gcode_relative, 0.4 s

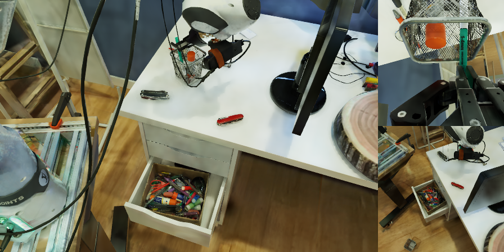R 362 496 150, -47 54 -70, -77 -64 1, 8. Camera 336 -319 749, 4 62 -78, 100 -6 0

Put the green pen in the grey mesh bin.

G91 G1 X-1.7 Y-0.9 Z-7.3 A-0.1 B0.3 C-0.1 S26.7
